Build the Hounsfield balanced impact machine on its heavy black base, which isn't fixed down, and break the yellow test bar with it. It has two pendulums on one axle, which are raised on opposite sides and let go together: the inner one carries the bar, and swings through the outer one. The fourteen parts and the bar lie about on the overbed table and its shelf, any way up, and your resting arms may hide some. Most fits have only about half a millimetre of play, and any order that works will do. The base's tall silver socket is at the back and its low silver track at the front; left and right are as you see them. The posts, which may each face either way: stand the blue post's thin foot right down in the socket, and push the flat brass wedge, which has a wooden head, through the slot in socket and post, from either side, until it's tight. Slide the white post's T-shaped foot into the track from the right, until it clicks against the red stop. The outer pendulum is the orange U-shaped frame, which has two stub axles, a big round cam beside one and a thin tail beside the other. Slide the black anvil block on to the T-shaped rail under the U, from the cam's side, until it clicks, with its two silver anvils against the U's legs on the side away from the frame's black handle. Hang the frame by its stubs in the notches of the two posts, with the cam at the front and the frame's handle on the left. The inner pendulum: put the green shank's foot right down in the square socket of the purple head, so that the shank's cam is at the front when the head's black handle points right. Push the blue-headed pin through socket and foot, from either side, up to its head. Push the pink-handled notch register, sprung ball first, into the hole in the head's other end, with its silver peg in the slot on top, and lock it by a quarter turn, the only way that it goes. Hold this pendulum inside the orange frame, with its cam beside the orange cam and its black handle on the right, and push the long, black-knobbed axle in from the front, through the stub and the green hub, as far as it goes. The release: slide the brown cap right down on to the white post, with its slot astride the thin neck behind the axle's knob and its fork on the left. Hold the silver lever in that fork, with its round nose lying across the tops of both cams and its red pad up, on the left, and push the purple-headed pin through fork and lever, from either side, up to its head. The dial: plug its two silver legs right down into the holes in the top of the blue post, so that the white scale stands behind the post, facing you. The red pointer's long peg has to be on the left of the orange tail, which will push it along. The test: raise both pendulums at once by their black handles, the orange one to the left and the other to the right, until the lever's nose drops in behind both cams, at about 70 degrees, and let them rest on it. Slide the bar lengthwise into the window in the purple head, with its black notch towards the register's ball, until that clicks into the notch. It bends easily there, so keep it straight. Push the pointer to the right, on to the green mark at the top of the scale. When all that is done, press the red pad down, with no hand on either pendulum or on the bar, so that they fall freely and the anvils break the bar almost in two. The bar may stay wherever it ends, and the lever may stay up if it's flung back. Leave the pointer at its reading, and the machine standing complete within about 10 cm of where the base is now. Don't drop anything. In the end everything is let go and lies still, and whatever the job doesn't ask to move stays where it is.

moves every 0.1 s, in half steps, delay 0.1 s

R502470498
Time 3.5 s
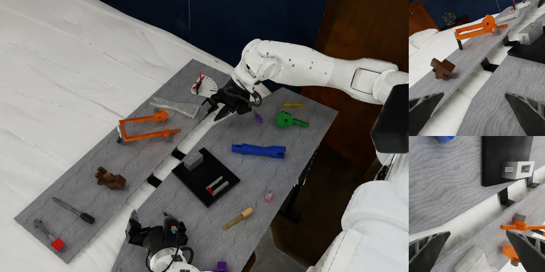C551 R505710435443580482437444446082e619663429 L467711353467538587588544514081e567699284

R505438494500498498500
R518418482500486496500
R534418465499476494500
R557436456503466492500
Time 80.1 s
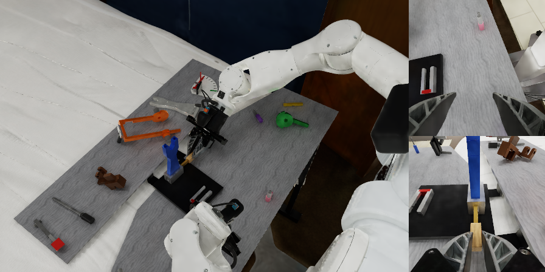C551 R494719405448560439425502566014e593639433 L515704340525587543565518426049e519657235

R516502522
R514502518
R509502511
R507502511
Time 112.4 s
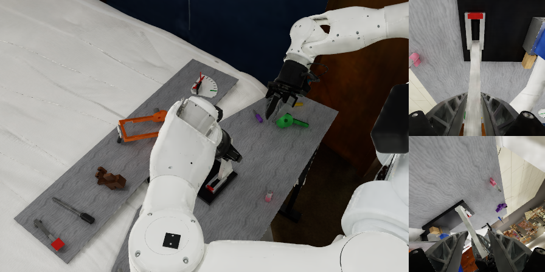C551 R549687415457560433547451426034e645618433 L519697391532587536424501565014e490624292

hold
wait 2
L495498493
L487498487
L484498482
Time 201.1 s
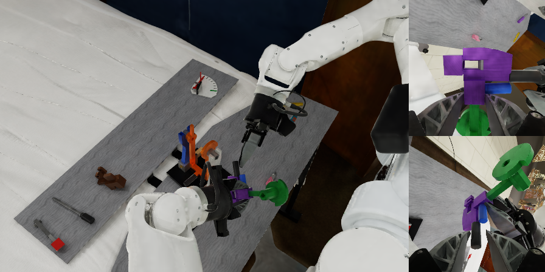C551 R523674364461555426499419441027e621618438 L530679349572551548487442580024e504639244

R492518477
R497510488
R500506496
hold
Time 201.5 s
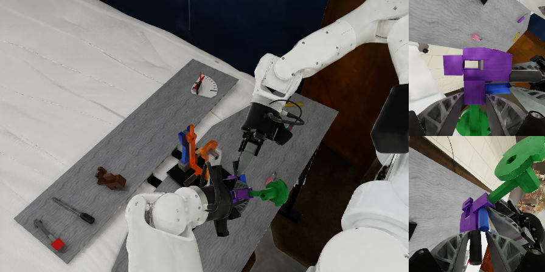C551 R522676361462555426499419441027e617619439 L530679349572551548487442580024e504639244

hold
R500500500502500500474
R500500500502500500474
R500500500500500500487
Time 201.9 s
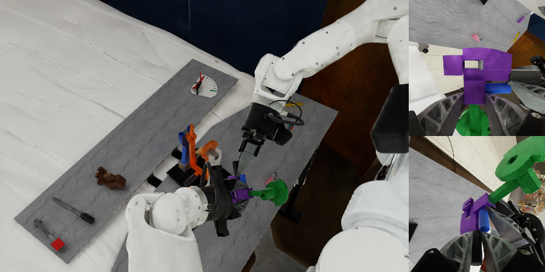C551 R522676361462555426498419441014e617619439 L530679349572551548487442580024e504639244

R500500500500500500487
R500500500500500500487
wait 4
L500500500500500500514
L500500500500500500510
L500500500500500500508
R498496500
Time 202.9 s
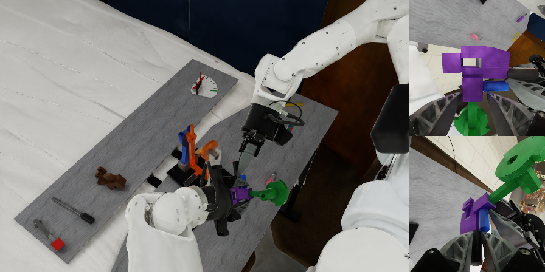C551 R522677361462556426498420440014e617619439 L530678349572550548487442580033e504639244

R498496500
hold
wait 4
L481488488
L464476476
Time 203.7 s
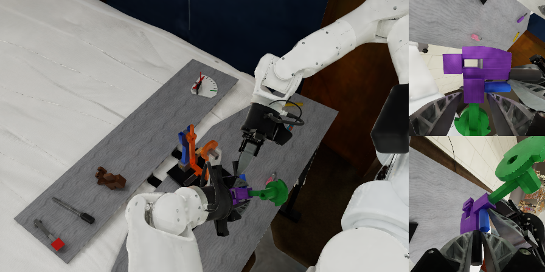C551 R522676361462555426498419441014e617619439 L529678348572550547487442581033e504639243

L460476482493492493500
L469484489487484487500
L486500501478476476500
L499512508471470467500
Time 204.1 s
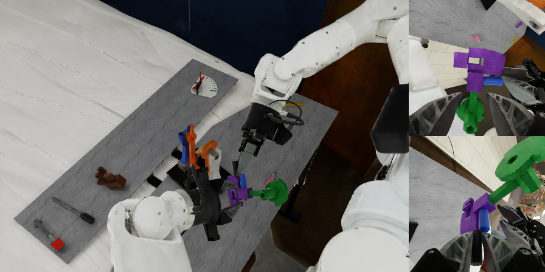C551 R522676361462555426498419441014e619619439 L523674346572548551473452583033e505637242

R512500535497518494490 L511520513468468462500
R525498571495536489490 L514524516466466460500
R532496604493550487490 L516524516466466460500
R535494612491554485490 L516524516466468462500
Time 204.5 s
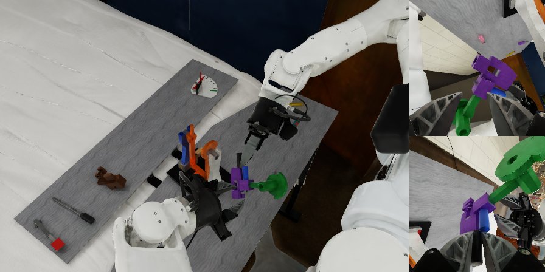C551 R526676372451556433481418445014e631620437 L525678349571541558443484581033e506638241

R536494618492558483490 L516524516468468462500
R538492617491558485490 L516524518468466461500
R538492617491556485490 L516526516466466460500
R538494617491556485490 L516526516466466460500
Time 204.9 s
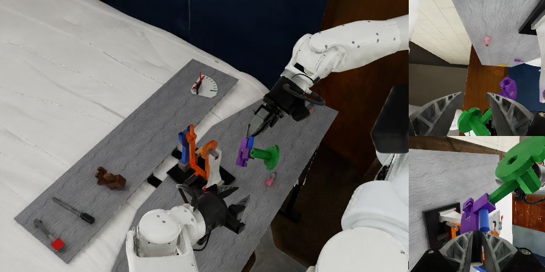C551 R532676393437560450455420461014e651625431 L527682353567537565427516566033e507639240

R538492617493556485490 L517524514466468460500
R540492615491554485490 L517524514466468462500
R539492613491554485490 L516524516466466462500
R540494617493556485490 L518524516466466460500
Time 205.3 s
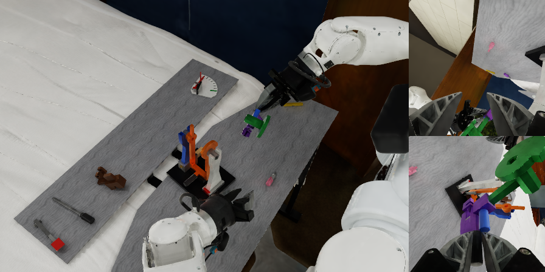C551 R540675416430566473435425488014e663630422 L529687357560537572423551538033e508640239

R541494613493554485490 L519526514466468460509
R541494613493554485490 L519526514468468462509
R533494594493546487490 L518524516466466460509
R527494573495534489490 L521524514466468460500
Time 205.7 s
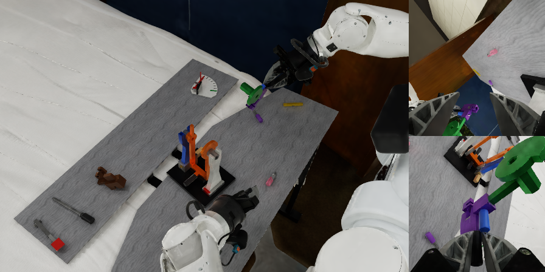C551 R549674441433574498428434522014e667632419 L532692361550540577439579499043e509641238

R514498538499516494490 L519524514466468460500
R503498512 L520524516466468460500e504522504
L520524516468468462500e501524506
L520520518468468461500
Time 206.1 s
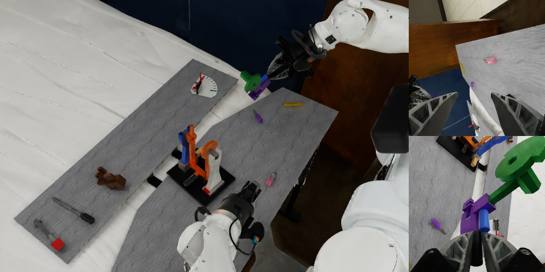C551 R551674445434575502428437528014e667632419 L534697364543546578464588469045e509643239

L520520518468468461500
L522522516468468461500
L523524514468468461500
L522522516466468460500
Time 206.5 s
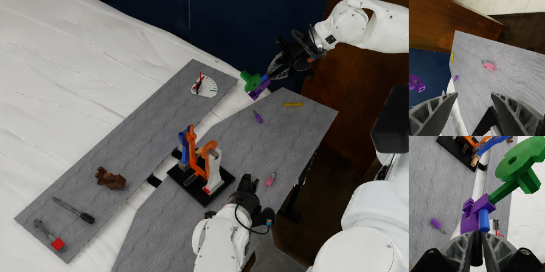C551 R551674445434575502428437528014e667632419 L537702368537554576505581441045e507648242

L522522518466468460500
L520520518468468462500
L518520518468468462500
L520520518468468461500e501546532
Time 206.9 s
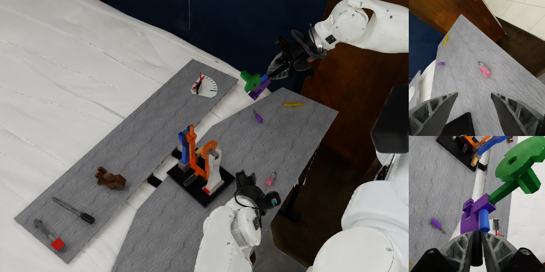C551 R551674445434576503428437528014e667632419 L540707371535562570542557429045e506654248

L518520520468468461500e504550535
L518520520468468461500
L518520520468468462500
L516520518468466462500
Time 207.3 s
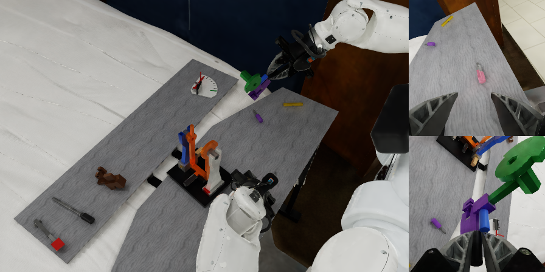C551 R551674445435576502428437528014e667632419 L543712374537569562571523433045e506662255

L514516518475472467500
L512514515481478474500
L507508509489488487500
L504500504
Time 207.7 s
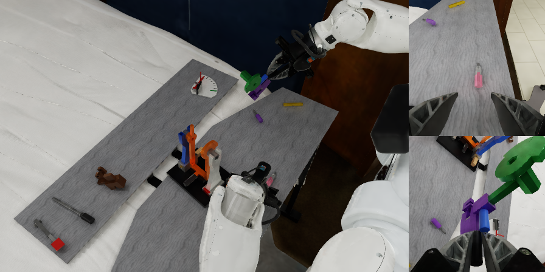C551 R551674445435576502428437528014e667632419 L545715377539571558583501444045e507668260

hold
hold
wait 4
L511516509500500498487
L522532520500500498487
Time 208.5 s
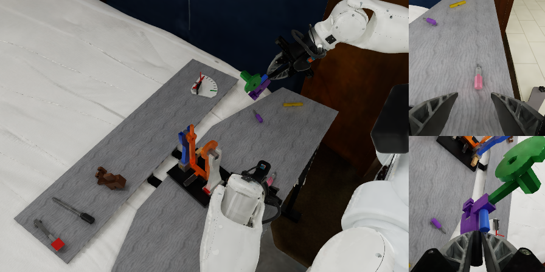C551 R551674445435576502428437528014e667632419 L546716378539571559583500444040e508670262

L530540525498502500486
L529540527500502500492
L522530522
L516524516
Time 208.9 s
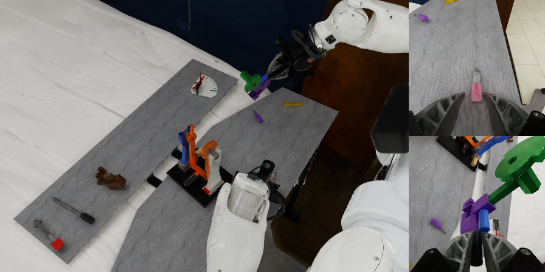C551 R551674445435576502428437528014e667632419 L551723383540571558583500444026e509674267

L507512509
L504506502
hold
hold
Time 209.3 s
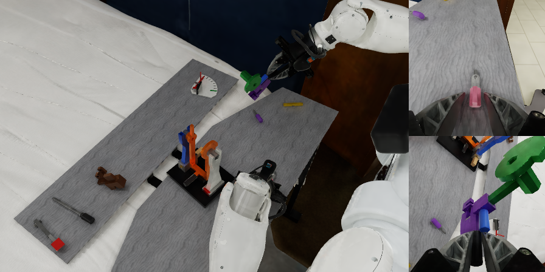C551 R551674445435576502428437528014e667632419 L552725384540571558583500444026e510676269

hold
L500500498500500500474
L500500500500500500474
L500500500500500500487
L500500500500500500487
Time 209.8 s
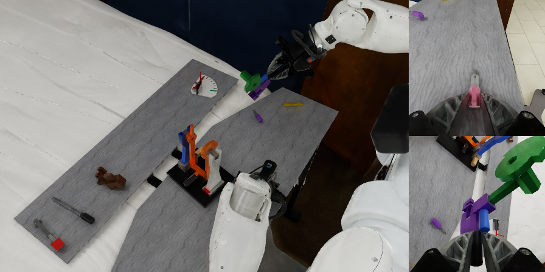C551 R551674445435576502428437528014e666632420 L552725384540571558583500444013e510675269

L500500500500500500487
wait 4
R488482485494490503490 L500480500
R473464467489478505490 L498460500
R460446458487470509490 L487426507504500498490
R457440453485466509490 L479404508506498497490
R456440455485466509490 L471386513510498497490
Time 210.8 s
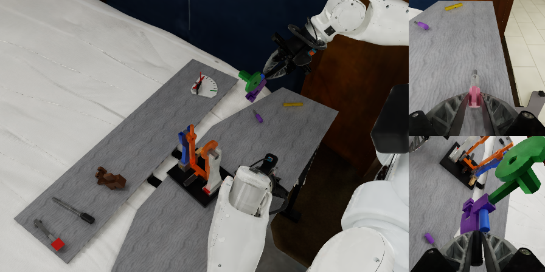C551 R545667438433572485426436521014e663629423 L551715384541570559583499444013e508674269

R454440455485466509490 L468382515510498497490
R462450462487472507490 L458380520512496497490
R471462471491478505490 L454382521517496496490
R486480484496490504490 L441388526519494492490
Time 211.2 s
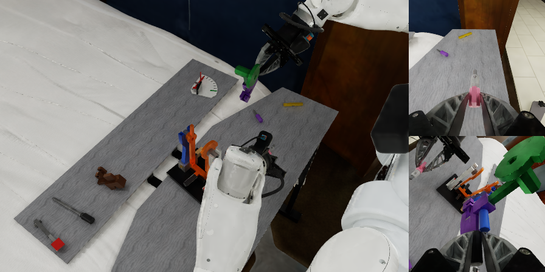C551 R537656428436566461426434510014e654624429 L544689388543562565583500445013e504669270

R494492495 L435394527521494490490
R498496500 L424414532523492490490e484474494
R500496502 L420430534525492489490e488480495
R500496502 L426468533521492490490
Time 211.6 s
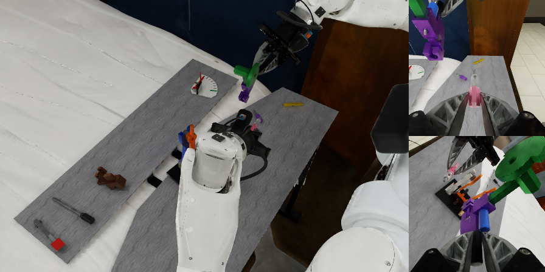C551 R537655427436566460426433510014e653623430 L531670395545546576586502448013e502666270

L438494534519494490490
L463516530511496493490
L479522526507496495490
L495514514
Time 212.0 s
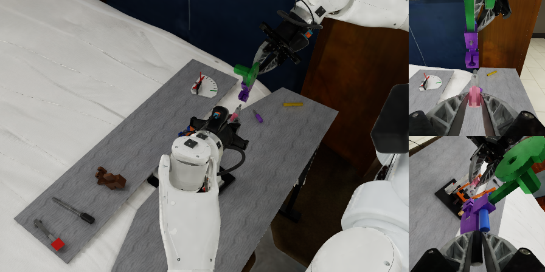C551 R537655428435565460426433510014e653623430 L522671401544536582587503451013e503667270

L498508504
hold
hold
L505494509498502500490
L510490519
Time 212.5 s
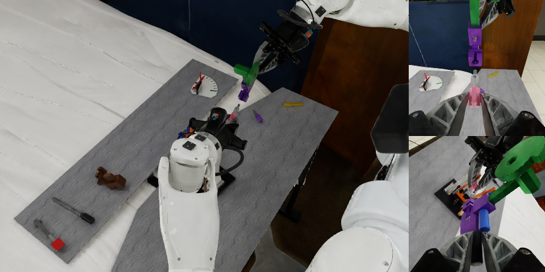C551 R537655428435565460426433510014e653623430 L522672402545536582587502451013e503667272

L509490515
L507494511
L507494513
L509492513
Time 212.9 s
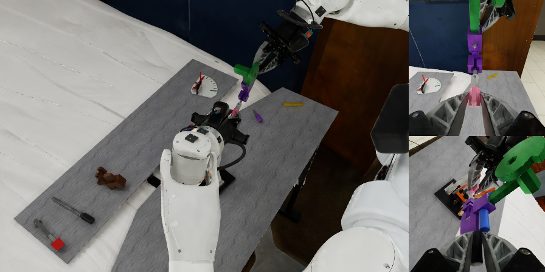C551 R537655428435565460426433510014e653623430 L524670405545536582587502451013e502668275

L507494513
L505496511
L505496511
L505494511
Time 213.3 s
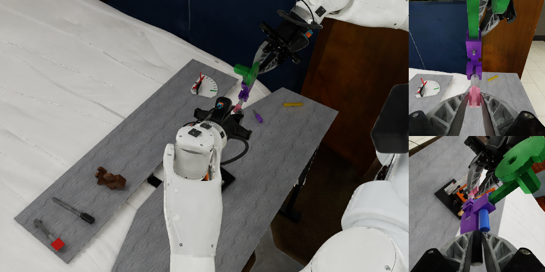C551 R537655428435565460426433510014e653623430 L525669407545536582587502451013e502668278

L505494509
L504496504
hold
hold
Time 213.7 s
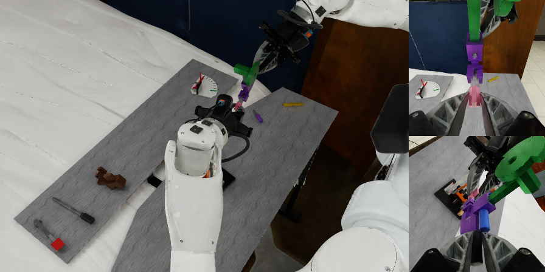C551 R536655428435565460426433510014e653623430 L526668408545536582587502451013e502668279

hold
L504496504498500498490
L505494509
L507492511
L507492513500500502490
L507492511
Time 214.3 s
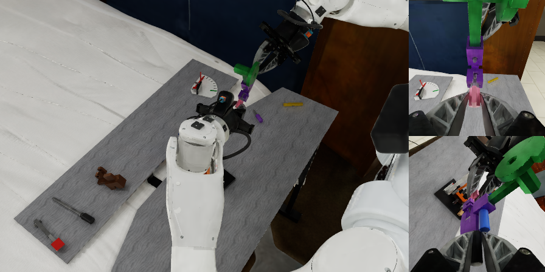C551 R536655428435565460427433510014e653623430 L527667410545537581587501451013e502668281

L503496506
L502498502
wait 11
L500498500507494513490
L500500500513488526490
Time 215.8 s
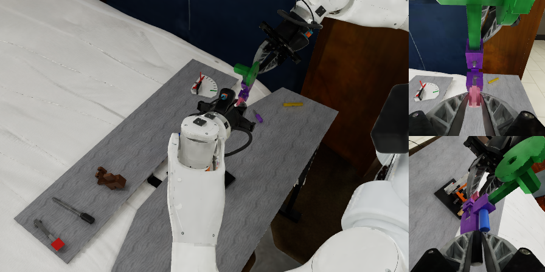C551 R536654428435565461427433510014e653623430 L527667411542537583588505453014e502668281

L502500496515486528490
L502502496515486528490
L502502496517488530490
L502502496517488530490
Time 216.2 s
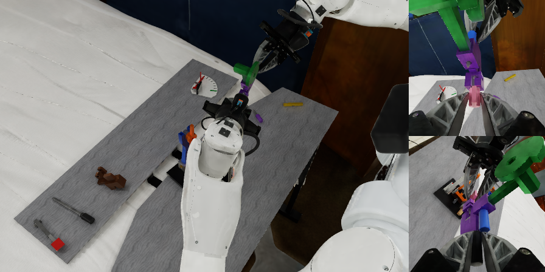C551 R536654428435565461427433510014e653623430 L527667411525534591589530464014e504670278

L502502496517486528490
L502502498517486528490
L502502498515486530490
L502502498515486530490
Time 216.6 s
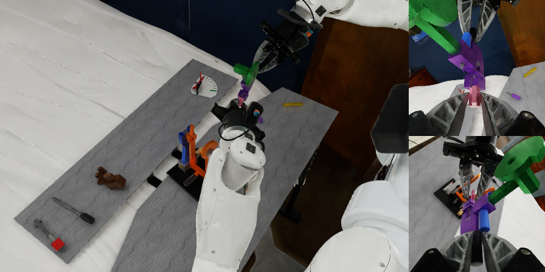C551 R536654428435565461427433510014e653623430 L527667411511527596584549477014e506672275

L502502498517486528490e519522490
L502502498517486528490e521522492
L500502498517486528490
L500502498517486530490
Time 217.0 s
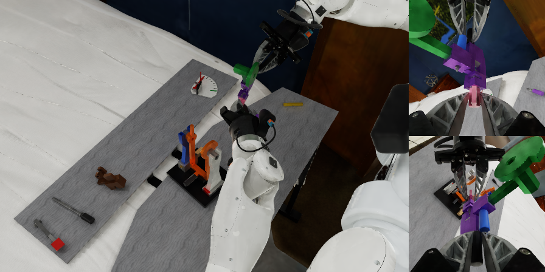C551 R536654428435565461427433510014e653623430 L526667411494514599571571495013e509676273

L500502500515486530490
L500502500515486528490
L500502500517486528490
L500502500517486530490
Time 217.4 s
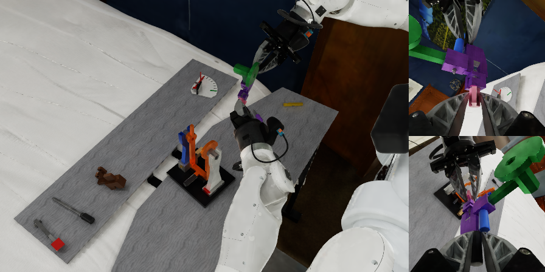C551 R536654428435565461427433510014e653623430 L526667411482499598554584511013e511678274

L500502500517486530490
L498502500517486530490e523522510
L498502500515484530490e525524513
L498502500515484528490
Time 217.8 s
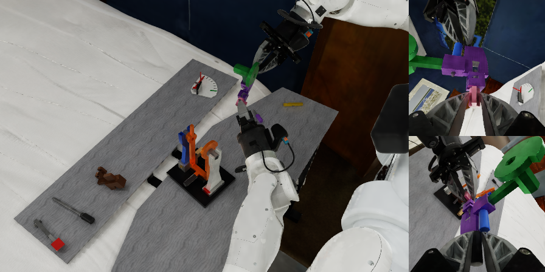C551 R536654428435565461427433510014e653623430 L526667411475484596535591524013e514681276

L498502502517486528490
L498502502517486530490
L498502500510490519490
L498502500501496506490
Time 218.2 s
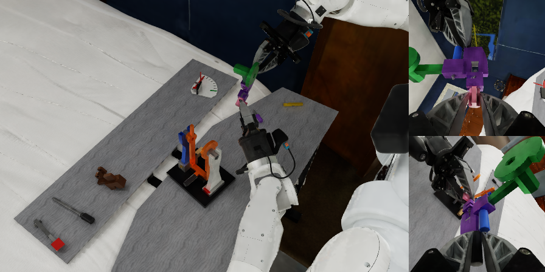C551 R536654428435565461427433510014e653623430 L526667411471467590513592538013e517684280

hold
hold
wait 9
L496500500500498500514
L496500500500498500511
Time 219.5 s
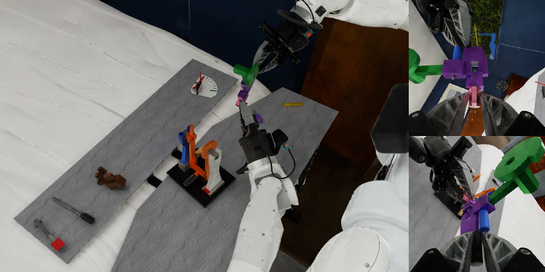C551 R537655428435565460426433510014e653623430 L526667411471468590513592537015e517684280

L496500498500500500508
R497494508 L494502497
R497494506 L494502497
R498496504 L496502500
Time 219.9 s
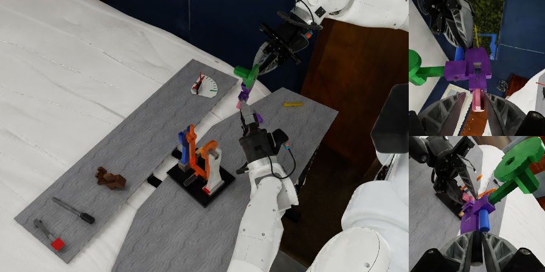C551 R537655427436565460426433510014e653623430 L526666411471467590513592538023e517684280

hold
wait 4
L506510479
L514518457
L498506443487502505500
